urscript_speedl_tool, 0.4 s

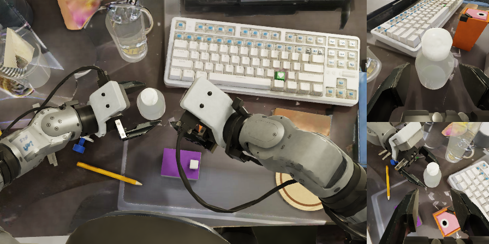R 3 604 158, -66 63 40, 52 1 85, 45. L -64 692 195, 84 40 36, 39 0 -92, 69. Camera 729, 0 97 23, 100 0 0

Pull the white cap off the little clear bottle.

speedl(in_tool([0.019, -0.010, 0.030, 0.00, 0.00, 0.00]), a=5) # right
rq_move(109) # right
speedl(in_tool([0.000, -0.001, -0.001, 0.00, 0.00, 0.00]), a=5) # left
rq_move(32) # left
